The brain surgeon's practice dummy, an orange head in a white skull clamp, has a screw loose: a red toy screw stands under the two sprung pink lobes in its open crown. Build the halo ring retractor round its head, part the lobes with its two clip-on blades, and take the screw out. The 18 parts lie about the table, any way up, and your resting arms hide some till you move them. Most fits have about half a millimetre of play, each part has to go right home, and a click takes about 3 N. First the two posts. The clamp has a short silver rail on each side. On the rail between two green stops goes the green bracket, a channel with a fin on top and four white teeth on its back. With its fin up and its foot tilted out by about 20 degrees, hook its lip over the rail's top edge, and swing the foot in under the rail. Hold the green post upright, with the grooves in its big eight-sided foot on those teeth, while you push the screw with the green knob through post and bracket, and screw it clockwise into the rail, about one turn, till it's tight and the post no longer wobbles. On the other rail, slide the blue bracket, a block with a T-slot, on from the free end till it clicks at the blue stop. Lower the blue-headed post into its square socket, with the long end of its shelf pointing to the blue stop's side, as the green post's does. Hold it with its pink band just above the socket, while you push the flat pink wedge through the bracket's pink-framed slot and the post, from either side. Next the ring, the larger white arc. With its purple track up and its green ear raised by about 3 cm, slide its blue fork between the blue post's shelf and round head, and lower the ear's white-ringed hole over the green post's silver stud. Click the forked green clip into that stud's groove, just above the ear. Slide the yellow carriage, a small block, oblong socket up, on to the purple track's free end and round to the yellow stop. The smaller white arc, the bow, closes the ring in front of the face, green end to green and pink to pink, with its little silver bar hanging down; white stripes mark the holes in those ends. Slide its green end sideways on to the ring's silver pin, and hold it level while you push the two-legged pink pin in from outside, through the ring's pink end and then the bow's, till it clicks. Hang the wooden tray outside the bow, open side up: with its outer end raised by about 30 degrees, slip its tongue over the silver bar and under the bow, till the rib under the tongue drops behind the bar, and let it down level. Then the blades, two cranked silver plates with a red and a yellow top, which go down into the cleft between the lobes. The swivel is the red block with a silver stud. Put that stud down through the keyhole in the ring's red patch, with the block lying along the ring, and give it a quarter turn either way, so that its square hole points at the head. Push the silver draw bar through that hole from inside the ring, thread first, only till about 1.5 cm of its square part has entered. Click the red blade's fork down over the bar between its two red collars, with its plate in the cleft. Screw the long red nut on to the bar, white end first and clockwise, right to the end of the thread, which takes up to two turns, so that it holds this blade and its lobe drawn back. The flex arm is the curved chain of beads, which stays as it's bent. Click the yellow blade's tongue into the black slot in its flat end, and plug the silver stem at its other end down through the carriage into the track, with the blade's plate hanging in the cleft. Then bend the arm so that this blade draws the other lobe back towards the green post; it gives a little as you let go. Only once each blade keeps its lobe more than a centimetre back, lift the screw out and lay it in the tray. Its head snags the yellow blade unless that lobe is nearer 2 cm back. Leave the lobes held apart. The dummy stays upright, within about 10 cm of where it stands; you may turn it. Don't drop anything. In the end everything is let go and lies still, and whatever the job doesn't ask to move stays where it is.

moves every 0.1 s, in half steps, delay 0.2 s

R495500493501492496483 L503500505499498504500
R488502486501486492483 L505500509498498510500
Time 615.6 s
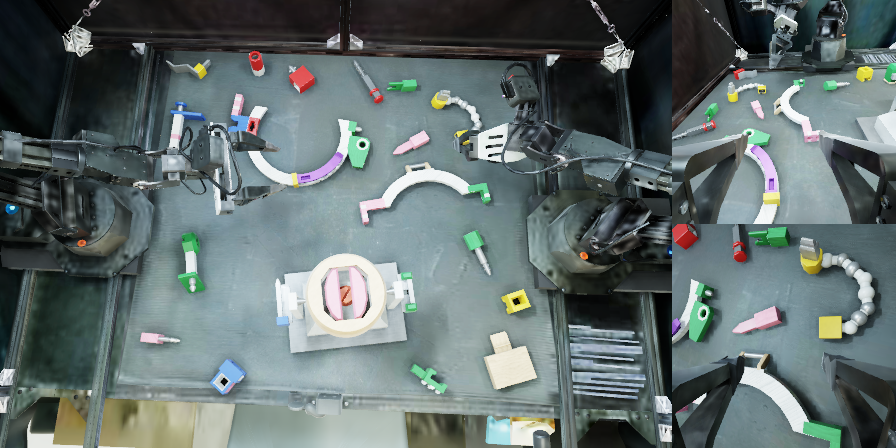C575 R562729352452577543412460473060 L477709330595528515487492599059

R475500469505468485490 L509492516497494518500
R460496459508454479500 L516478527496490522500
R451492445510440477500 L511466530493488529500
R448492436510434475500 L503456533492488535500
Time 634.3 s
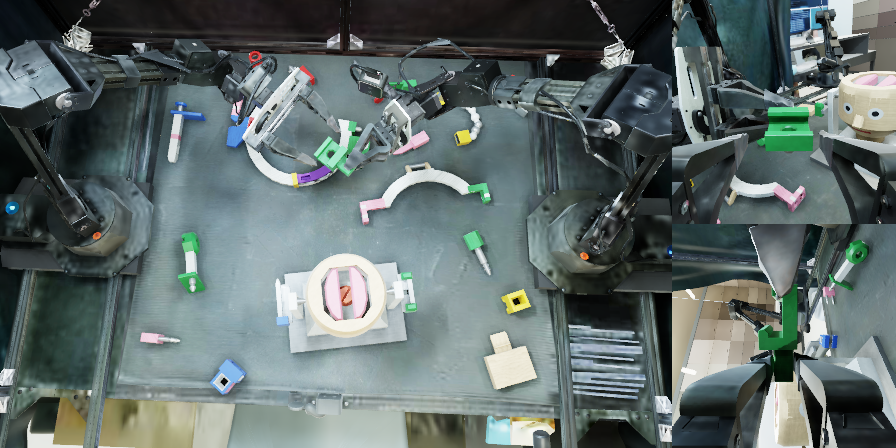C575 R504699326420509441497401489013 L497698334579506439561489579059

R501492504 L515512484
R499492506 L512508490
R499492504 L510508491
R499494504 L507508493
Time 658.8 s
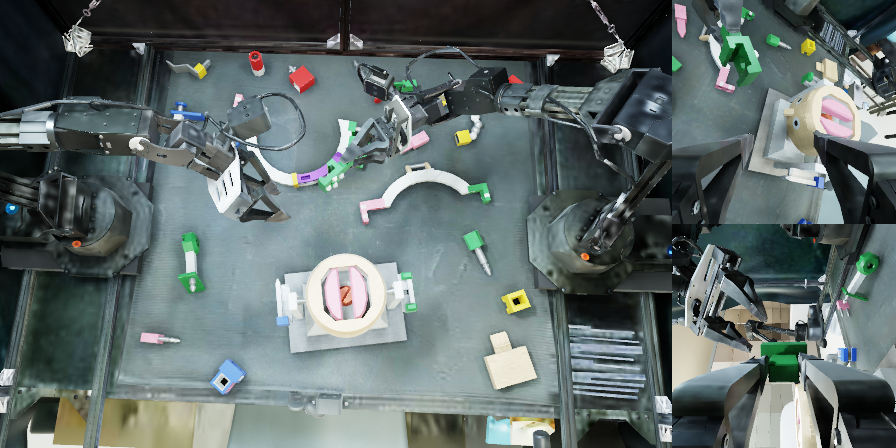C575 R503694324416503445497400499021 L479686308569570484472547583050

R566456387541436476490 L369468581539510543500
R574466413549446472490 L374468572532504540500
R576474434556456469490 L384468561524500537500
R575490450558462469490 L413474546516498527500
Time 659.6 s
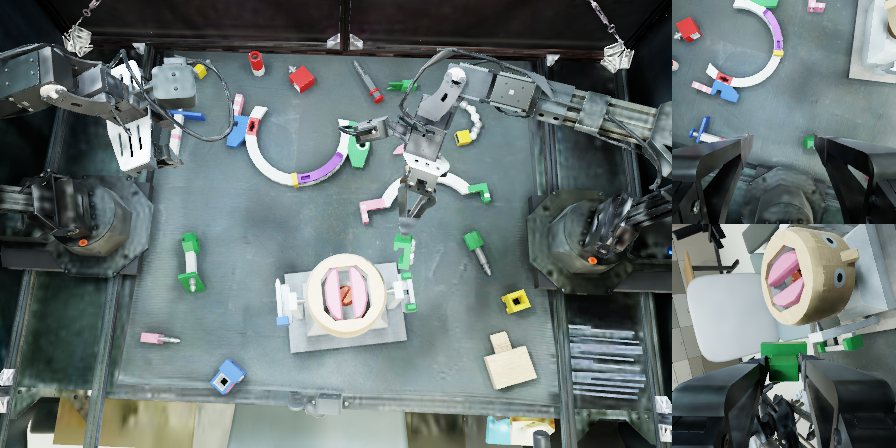C575 R527685294474561425480421442022 L440681327533594507476502597050

R551572448565462477490 L505492507
R543562463567462485490 L507492507
R536554470568462491490 L507492507
R520540479565466501490 L507492507
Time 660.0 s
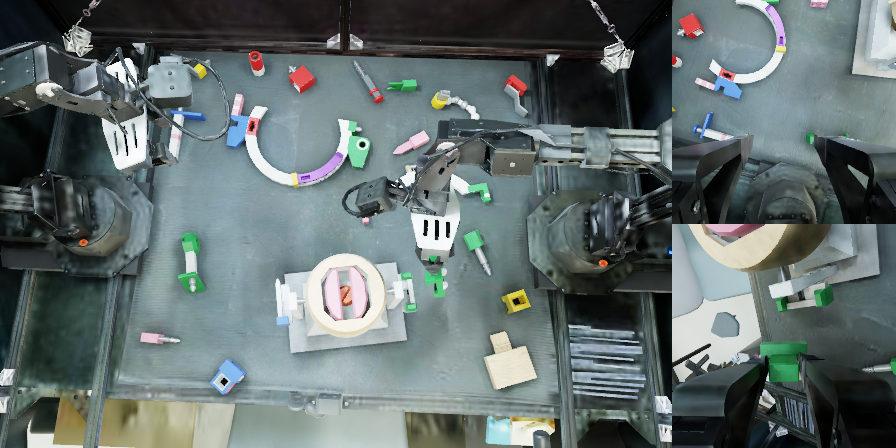C575 R540699283507590456488457410022 L439680328532594507476501597050

R509530483559468508490 L507492507
R498520489545478510490 L507492507
R493512491531484509490 L505494505
R489506494517494505490 L504498503
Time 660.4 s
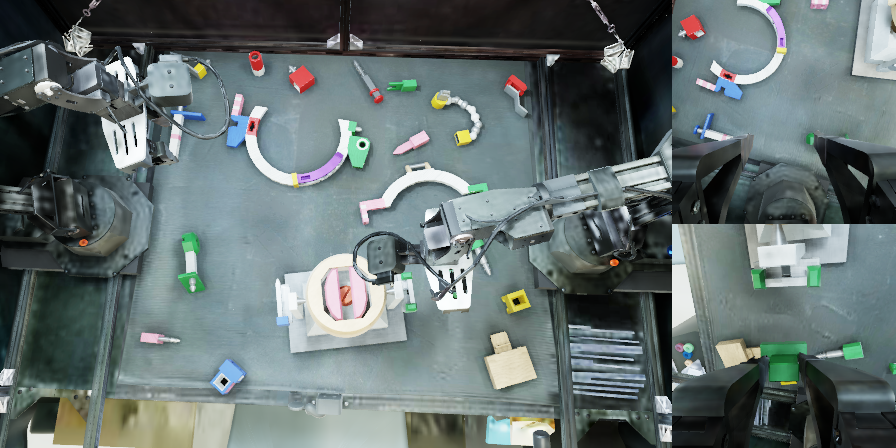C575 R545704280511599489506488401022 L439680328532594507475501597050

R489506496508498501490
R490506498
R489506496
R489504496
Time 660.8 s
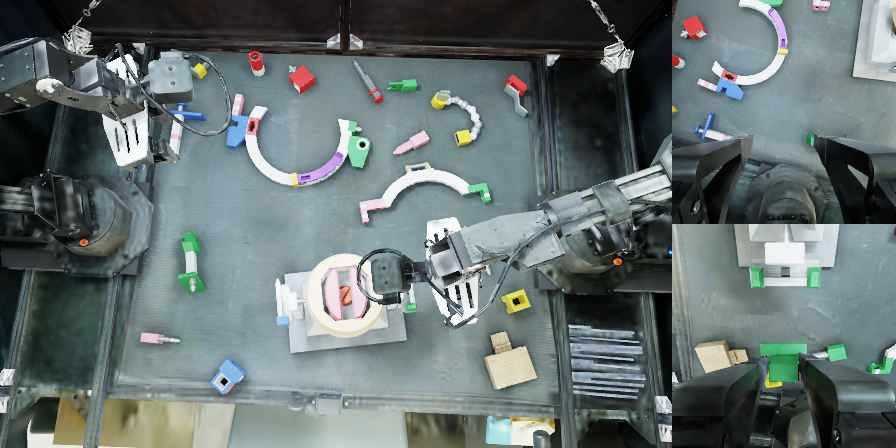C575 R545705280509600499512498401022 L440679329532594508475501597050

R489506496
R489504496
R489506496
R489504496
R489504496
R489504496
R489504496
R489504496
R492504497
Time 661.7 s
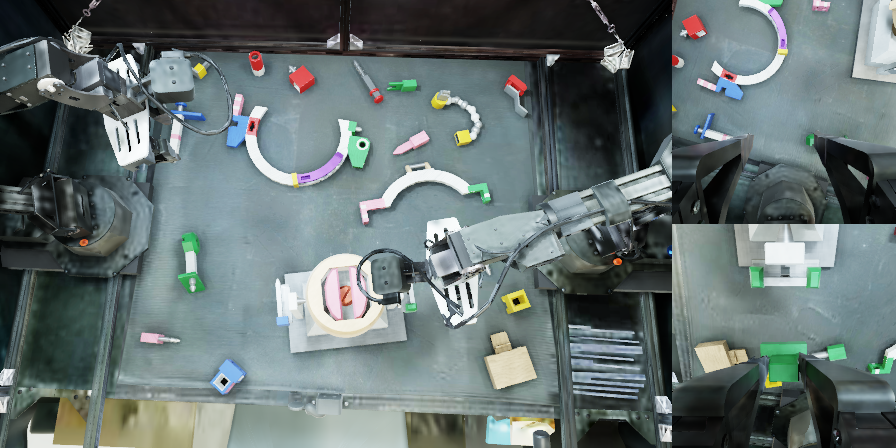C575 R545705280509600499512498401022 L440679329532594507474501597050

R494502497
R498502498
hold
hold
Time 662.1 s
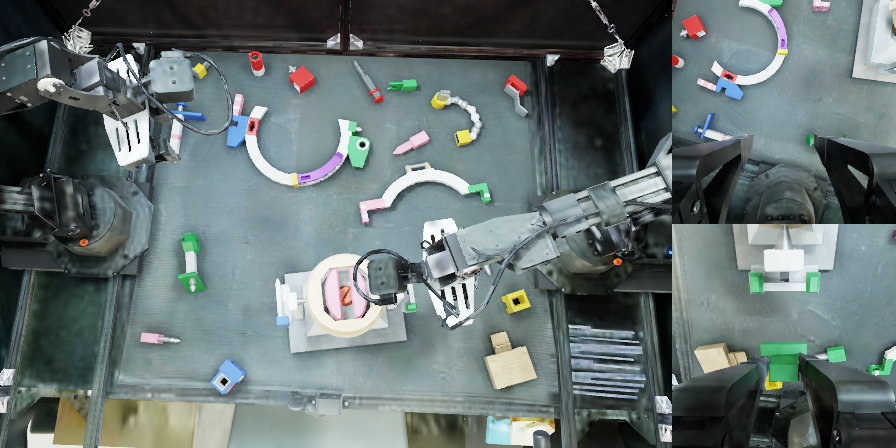C575 R544705280509600499511498401022 L440679329532594507474501597050

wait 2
R483504495
R466508494500500502490
R458510495497502504490
R460508497
R467504501
R471504503
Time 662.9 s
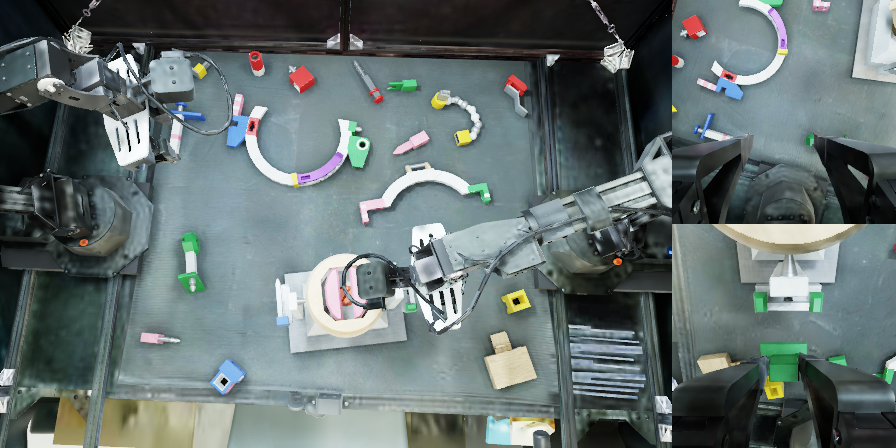C575 R539707278507600499511498401022 L440679329532594507474501597050

R475504504
R477504504
R479502505496502501490
R483502505
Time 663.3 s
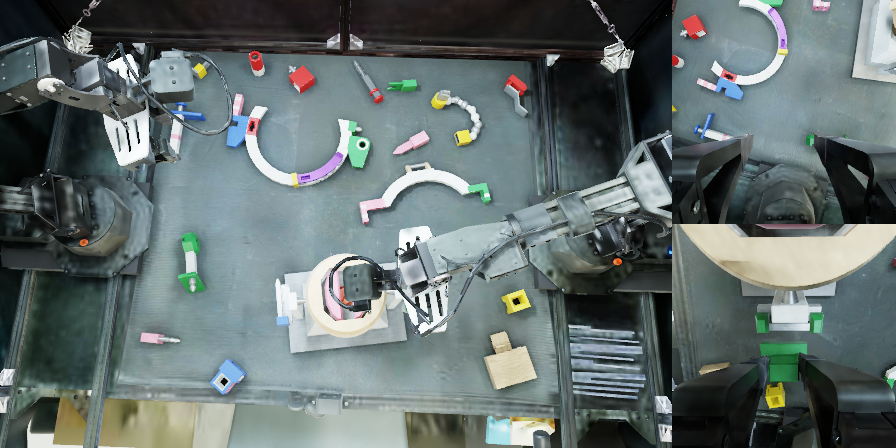C575 R535708278507600499511498401022 L440679329532594507474501597050

R483502505
R483504505
R487502504
R493500507
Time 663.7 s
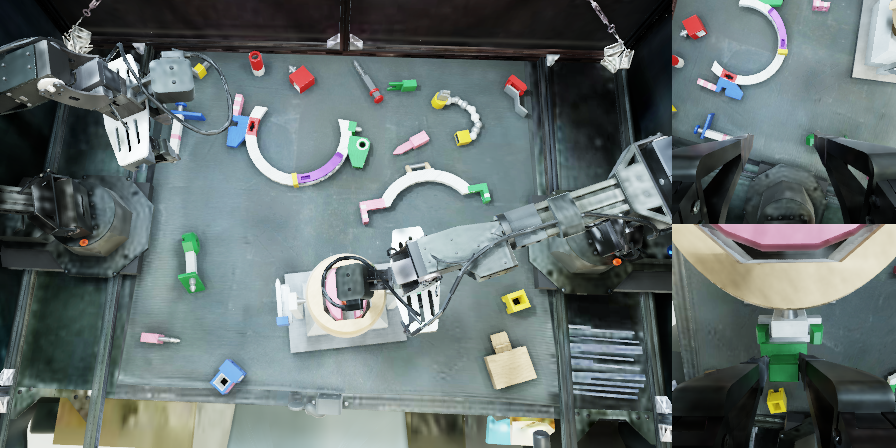C575 R532709277507600498510497401022 L440679329532594507474501597050

R495498507
R497496508
R497496508
R497496508
R497496506
R497496506
R497498506
R499498504
R497498506
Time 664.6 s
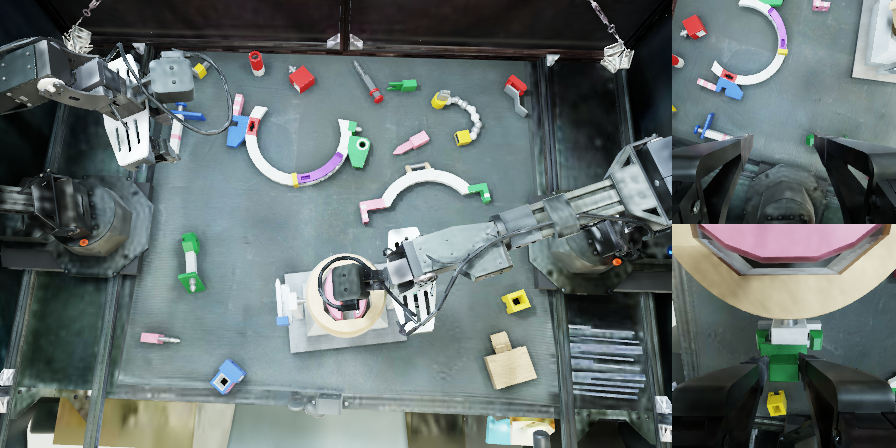C575 R531709277507600497510497401022 L440679329532594507474501597050

R497498504
R497498504
R497498504
R497498504
R499498504
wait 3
R498502502
R500508502
R498512502
R500516502
R502520502500500498490
R503520505
